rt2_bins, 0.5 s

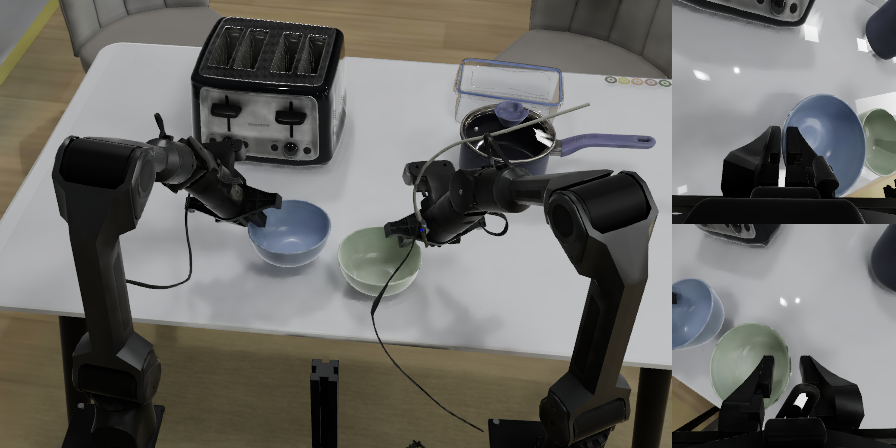R 333 -86 76, 42 33 -84, 38 -91 -17, 30. L 362 179 69, 43 -34 -84, -19 -94 28, 4. Camera -659 -40 1020, 73 6 -68, 9 -100 0

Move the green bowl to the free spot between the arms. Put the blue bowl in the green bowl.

0 90 84 175 134 117 129 168 115 75 165 127 127 129 255
